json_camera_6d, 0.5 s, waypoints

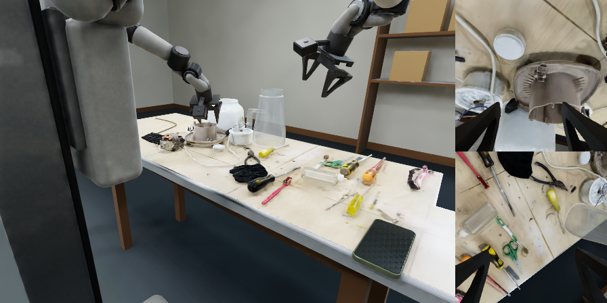R 234 -179 699, -27 74 61, -34 -67 66, 89. L -71 -118 985, 10 76 64, -98 -1 17, 62. Camera 337, 0 -94 -34
{"right": {"position": [0.234, -0.179, 0.699], "rotation": [-0.901, 0.035, -0.433, -0.344, -0.668, 0.660], "gripper": 0.089}, "left": {"position": [-0.071, -0.118, 0.985], "rotation": [-0.140, 0.650, -0.747, -0.985, -0.013, 0.174], "gripper": 0.062}}

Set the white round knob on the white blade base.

{"right": {"position": [0.234, -0.179, 0.699], "rotation": [-0.900, 0.037, -0.433, -0.345, -0.668, 0.659], "gripper": 0.090}, "left": {"position": [-0.057, -0.073, 0.961], "rotation": [-0.434, 0.720, -0.542, -0.865, -0.163, 0.475], "gripper": 0.062}}
